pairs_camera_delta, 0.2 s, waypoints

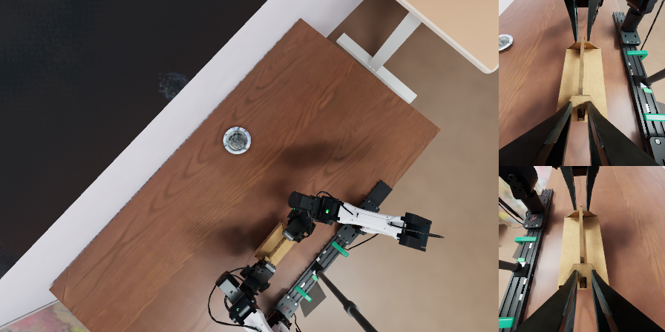R 148 251 1172, -49 66 57, -75 -66 12, 20. L 58 354 1158, 49 -49 72, 76 64 -8, 21. Camera 1345, -1 -13 -99

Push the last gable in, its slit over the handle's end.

R: position x=+12 y=-14 z=-1 rotation rx=+0.1 ry=-0.2 rz=-0.3 grip=-1 | L: position x=-8 y=+11 z=-5 rotation rx=-0.2 ry=+0.5 rz=+1.1 grip=-1
